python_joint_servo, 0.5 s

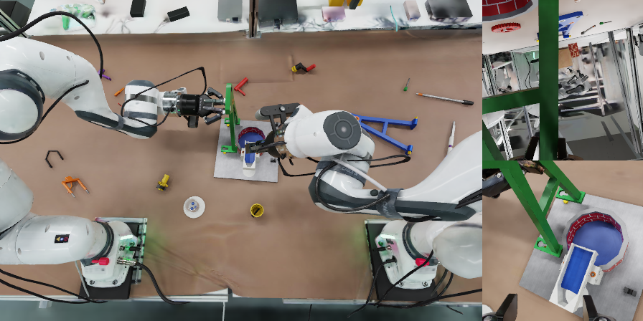R joints 23 -8 39 -142 -6 164 55, 271 -11 240, 28 38 -88, 29 -91 -30, 58. L joints 1 29 -22 -127 -100 102 -12, 437 81 213, -9 -100 2, 98 -9 18, 16. Camera -10 28 930, 33 2 -94, 0 -100 -3
right.servo_j([0.402, -0.132, 0.682, -2.474, -0.105, 2.867, 0.954])
right.gripper.move(0.058)
left.servo_j([0.019, 0.498, -0.389, -2.220, -1.745, 1.787, -0.211])
left.gripper.move(0.016)

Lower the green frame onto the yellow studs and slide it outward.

right.gripper.move(0.059)
left.servo_j([0.006, 0.516, -0.389, -2.216, -1.739, 1.814, -0.209])
left.gripper.move(0.000)
